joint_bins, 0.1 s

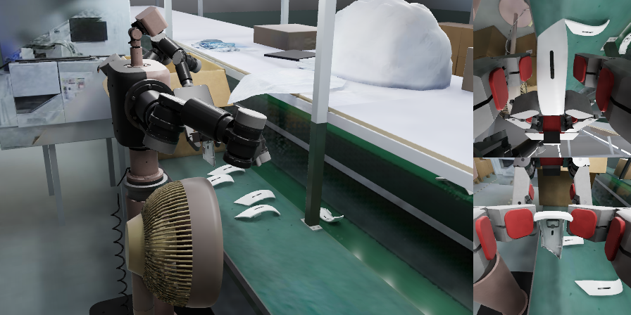R joints -23 28 6 -117 141 35 -78, 242 -30 307, 2 94 -34, 100 -1 2, 9. L joints -35 57 30 -117 42 -26 37, 245 -16 262, 4 -73 -68, 100 -2 8, 58. Camera -322 -1718 867, 35 87 -34, 93 -37 0

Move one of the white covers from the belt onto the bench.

128 128 128 128 128 128 128 0 128 129 128 128 128 128 128 99
